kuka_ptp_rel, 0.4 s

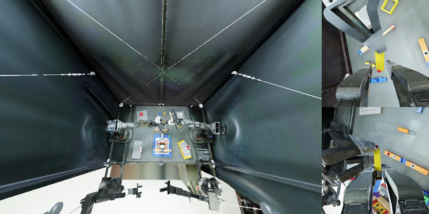R joints -15 -16 30 4 26 60, 100 -50 236, 17 74 -65, 29 -67 -69, 9. L joints 7 0 13 25 33 15, 114 -17 225, 30 -66 -69, -82 19 -54, 23. Camera -180 15 1234, 43 -1 -90, 1 -100 1

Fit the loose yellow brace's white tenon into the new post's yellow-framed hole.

R: PTP_REL {A1 -0.39, A2 0.02, A3 -0.28, A4 0.35, A5 0.01, A6 -0.29}
R: GRIP(0.0)
L: PTP_REL {A1 -0.65, A2 -2.10, A3 0.37, A4 -0.70, A5 2.91, A6 0.65}
L: GRIP(23.0)
